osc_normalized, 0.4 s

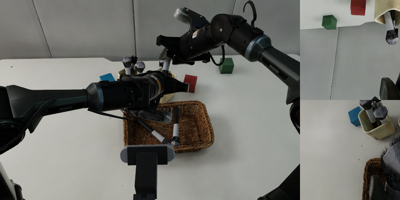R 370 -72 321, 45 51 -74, 12 -85 -51, 36. L 319 -54 284, 76 -32 -57, 33 94 -9, 17. Camera -240 -1 834, 66 -2 -75, -3 -100 0

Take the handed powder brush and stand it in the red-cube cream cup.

[-0.006, 0.013, 0.002, 0.010, 0.002, 0.011, 1.00, -0.005, -0.002, -0.008, 0.002, 0.004, -0.005, 1.00]
